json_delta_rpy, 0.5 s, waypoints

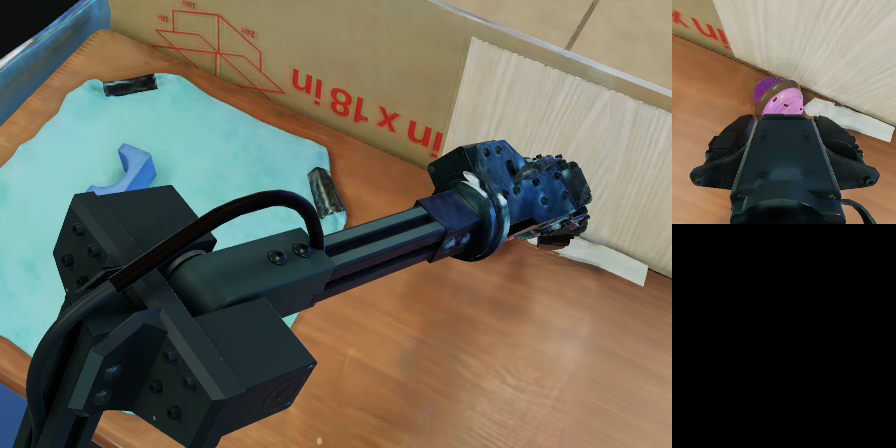R 430 -111 44, 43 18 -88, 41 -91 1, 56. Camera 44 -192 608, 47 29 -83, 52 -85 0

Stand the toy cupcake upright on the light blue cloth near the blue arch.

{"arm": {"position": {"x": -5.7, "y": 19.2, "z": -11.8}, "rotation": {"roll": 0.1, "pitch": -0.3, "yaw": 0.3}, "grip": 1.00}}
